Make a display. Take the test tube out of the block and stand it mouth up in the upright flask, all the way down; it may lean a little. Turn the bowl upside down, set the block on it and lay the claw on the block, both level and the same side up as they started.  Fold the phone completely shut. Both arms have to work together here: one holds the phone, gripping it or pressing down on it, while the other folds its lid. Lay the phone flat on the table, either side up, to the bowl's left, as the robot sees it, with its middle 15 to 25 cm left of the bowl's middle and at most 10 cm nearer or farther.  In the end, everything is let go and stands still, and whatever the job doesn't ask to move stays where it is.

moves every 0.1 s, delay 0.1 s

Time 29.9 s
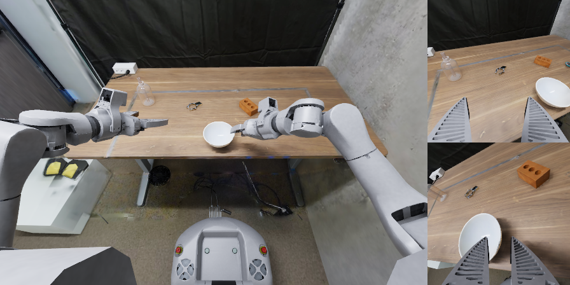C554 R522644373463578551591542502045e589597262 L439619372526563573594501466118e396582235 E500553

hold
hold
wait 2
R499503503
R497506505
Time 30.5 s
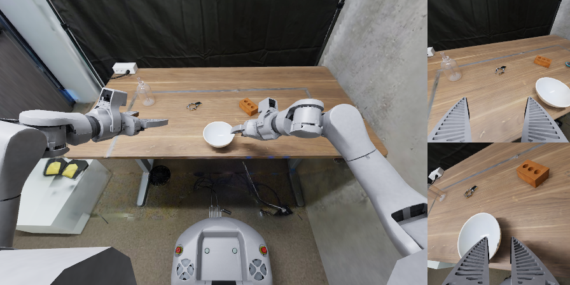C554 R522644373463578551591541502045e589597262 L439619372526563573594501466118e396582235 E500553

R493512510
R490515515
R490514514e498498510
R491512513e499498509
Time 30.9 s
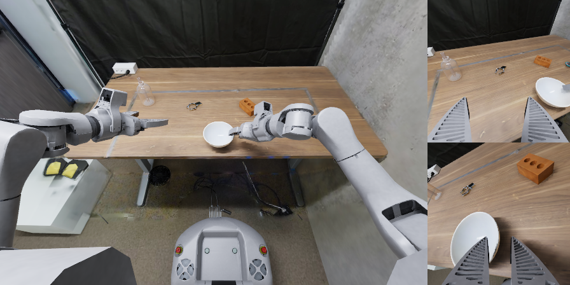C554 R519651376463578550591541502045e586598263 L439619372526563573594501466118e396582235 E500553

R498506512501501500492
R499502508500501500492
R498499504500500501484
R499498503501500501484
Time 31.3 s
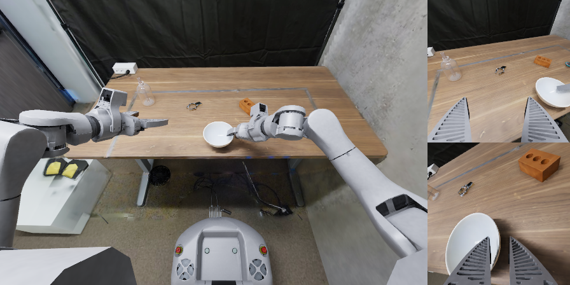C554 R517654379464578550591541501034e586598265 L439619372526563573594501466118e396582235 E500553

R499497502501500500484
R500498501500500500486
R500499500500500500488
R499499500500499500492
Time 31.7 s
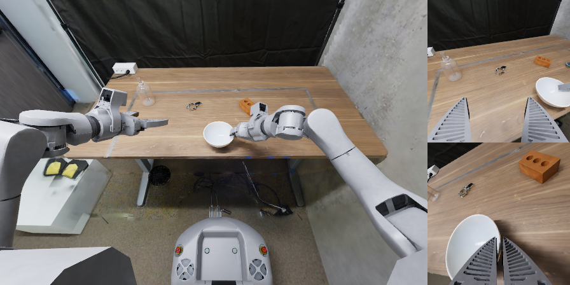C554 R517654379464578551591541501008e586598265 L439619372526563573594501466118e396582235 E500553

R499499500500499500494
R499499500500500500495
R499499500500500501495
R500500500
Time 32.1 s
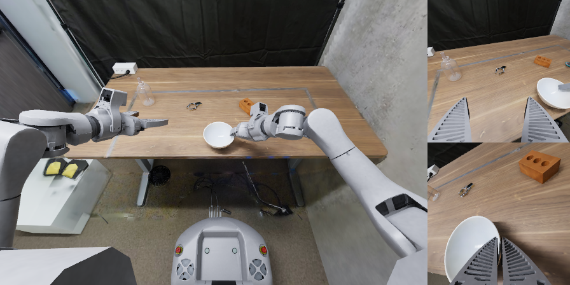C554 R517654379464578551591541502007e586598265 L439619372526563573594501466118e396582235 E500553

R500495500
R501490501
R502482502503499497494
R502475503505498494494
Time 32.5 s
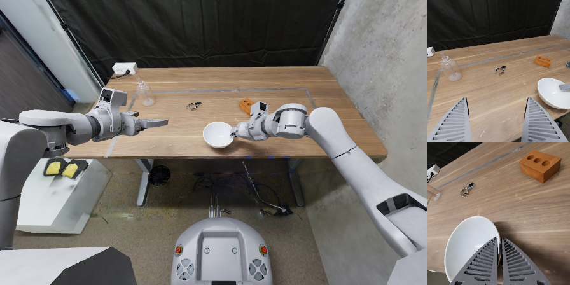C554 R517652379464578551591541502007e586597266 L439619372526563573594501466118e396582235 E500553

R503473504510495488494
R503475504514493484494
R507478505517491479494
R508481505519490476494
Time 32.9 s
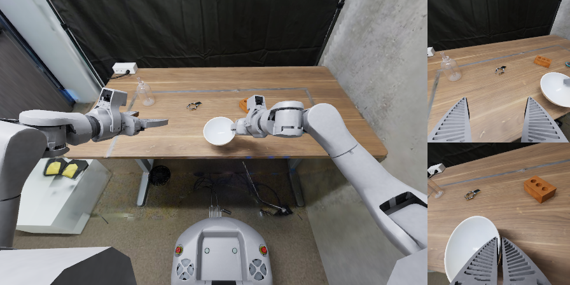C554 R518644380472576558596526512007e587597266 L439619372526563573594501466118e396582235 E500553

R508482506521490476494
R508482507521491477494
R507484506520490477494e505501488
R507484507520490476494e504501487
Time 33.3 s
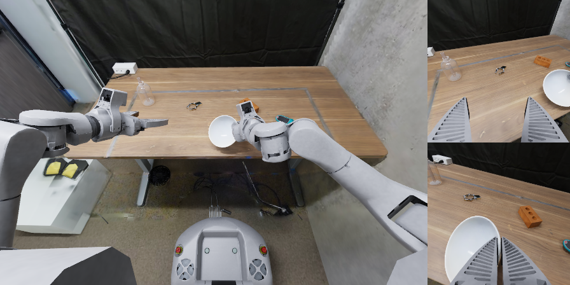C554 R522637382489562578594481528007e592596263 L439619372526563573594501466118e396582235 E500553

R505491500518490476494
R506490501518490476494
R510484509521491476494e515493493
R509483510521491477494e513495491
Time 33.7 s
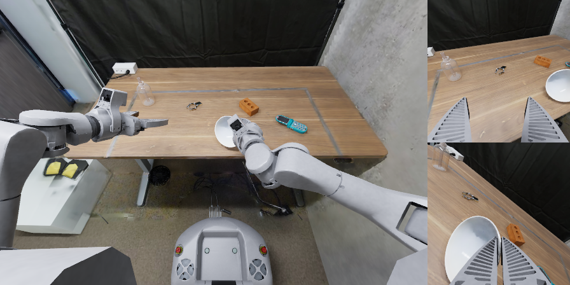C554 R524633383494541591575442531006e596594260 L439619372526563573594501466118e396582235 E500553

R507491503519491477494
R508492504519490476494
R511487509521491476494
R511486510522491476494e509495497
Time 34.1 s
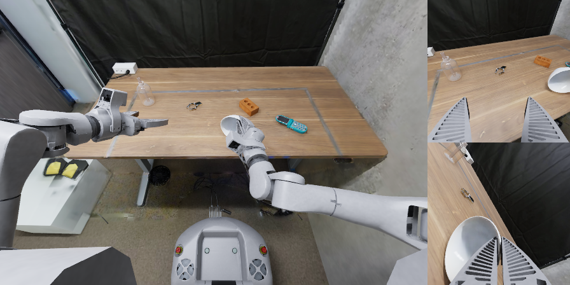C554 R526630383490517598546413520006e602591259 L439619372526563573594501466118e396582235 E500553

R509489508522491476494e505497495
R507501501519491476494
R506500501516492479494
R506492505516493482494
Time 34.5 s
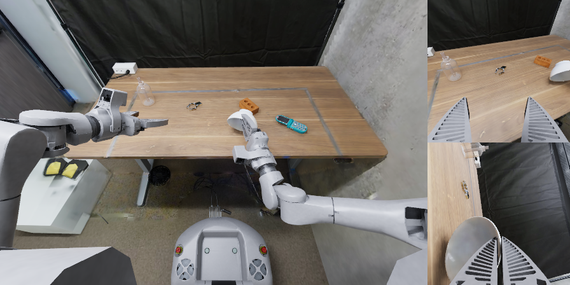C554 R529629385478494597512401497006e605589258 L439619372526563573594501466118e396582235 E500553

R504494504512495487494e499502496
R502495503508497492494e498504492
R499503497502498497494
R498503497
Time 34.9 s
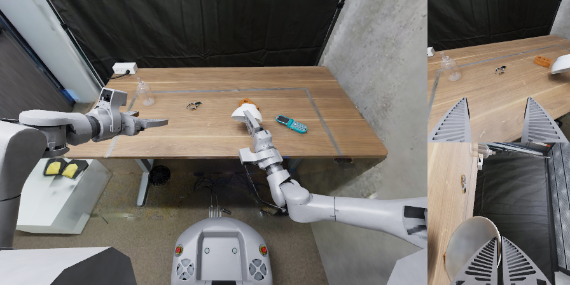C554 R531627387471484594497402483006e605589258 L439619372526563573594501466118e396582235 E500553

R498498499
R499497499
R499497499
hold
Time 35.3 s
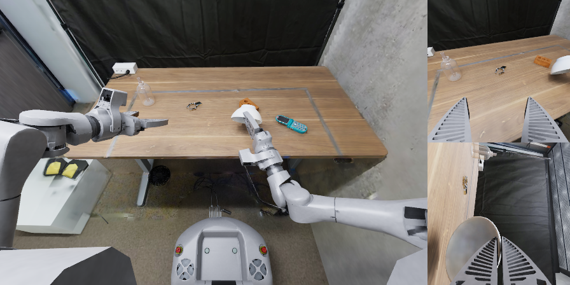C554 R530627386470484594497402483006e605589258 L439619372526563573594501466118e396582235 E500553

hold
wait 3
R500503500
R500506500
R500512500
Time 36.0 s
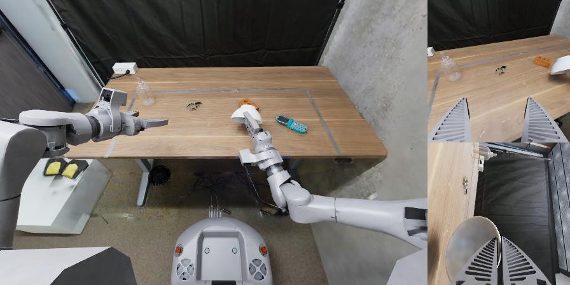C554 R530627386470484594496402483006e604590258 L439619372526563573594501466118e396582235 E500553

R499515500
R500517499e487511490
R500516499e487511488
R497519492496500501514
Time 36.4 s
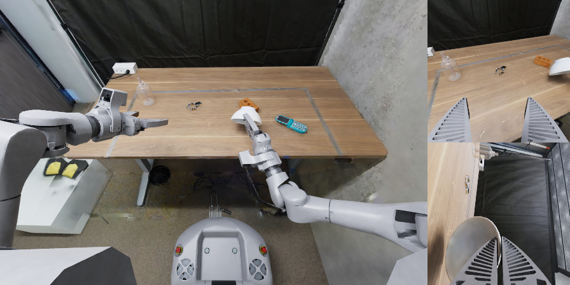C554 R531632387470483594496402481006e601592257 L439619372526563573594501466118e396582235 E500553

R497513491495500501500
R498506492496500501512
R500508491495500501500
R500510490494500501509e503500486
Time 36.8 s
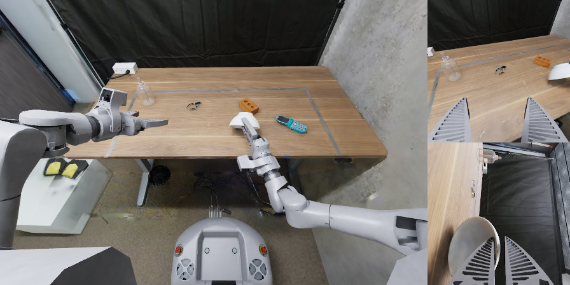C554 R529635384469488594498401486018e601593254 L439619372526563573594501466118e396582235 E500553

R500511489494501501509e503500485
R498513486493500501513
R499512489493500501510
R501512491494501501513
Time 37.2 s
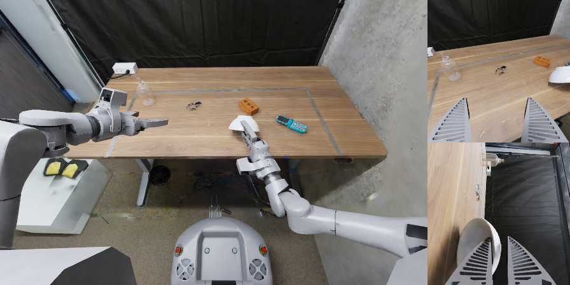C554 R528638380469494595500400494031e603592250 L439619372526563573594501466118e396582235 E500553

R500513491494501501509
R500513491493501501512
R500512491493500501510
R500512492494500502513
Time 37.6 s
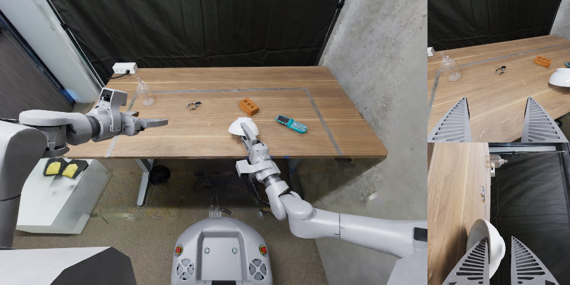C554 R527641377470501595501400501046e605591248 L439619372526563573594501466118e396582235 E500553

R500513493494501502509
R499514493493500501513
R501512494494500501510
R502513495494501501512
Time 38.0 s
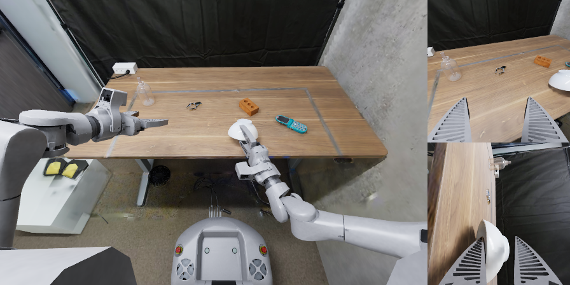C554 R527644375469507595504400508061e606590248 L439619372526563573594501466118e396582235 E500553

R500514494493501501509
R500513495494500501507
R501514496494500501500
R501513496495500501500
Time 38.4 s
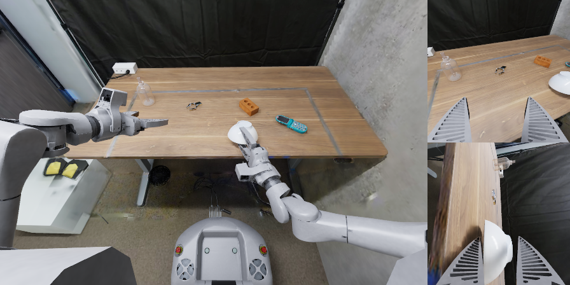C554 R527648373469514594505401516072e607589247 L439619372526563573594501466118e396582235 E500553

R500510498496500501500
R501508499497501501500
R501504499
R500503500
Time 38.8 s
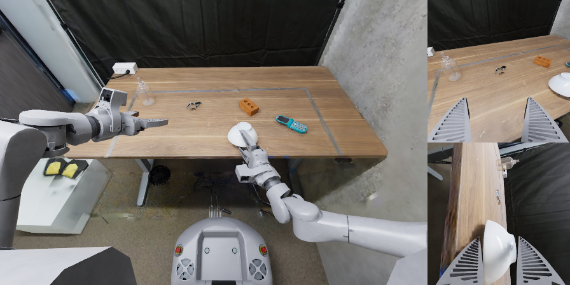C554 R527651372469517594506402520072e608589247 L439619372526563573594501466118e396582235 E500553

R501503499
R501503499
R502503500
R501502500
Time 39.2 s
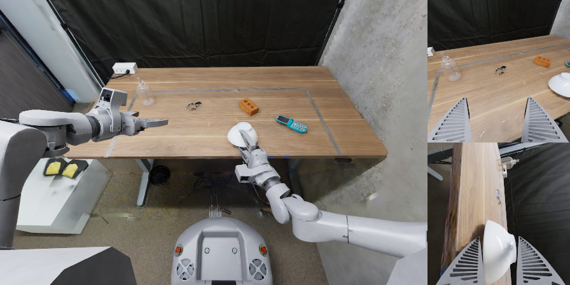C554 R526652372469518594506402520072e607589247 L439619372526563573594501466118e396582235 E500553

hold
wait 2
R500500497
R500500495
R500500489
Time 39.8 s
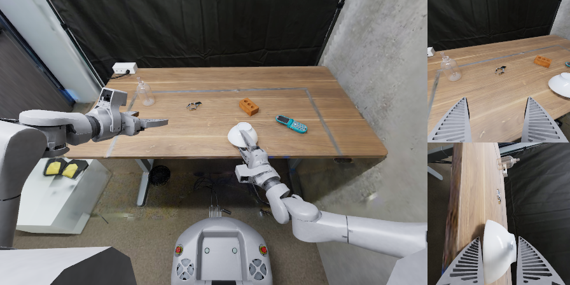C554 R527652372470518594506402520072e607589247 L439619372526563573594501466118e396582235 E500553

R500500484
R500500479
R500498477
R500492476
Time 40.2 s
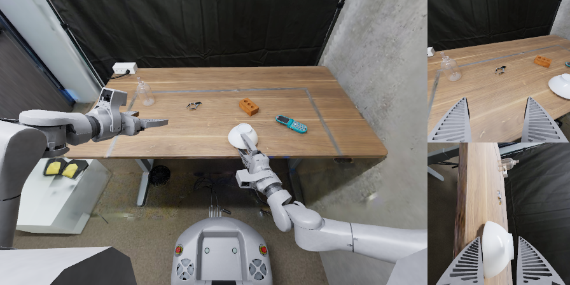C554 R527652366470518594507402521073e609588244 L439619372526563573594501466118e396582235 E500553

R500486476
R504479482498500501500
R509474488496500501500
R524479504490502503500
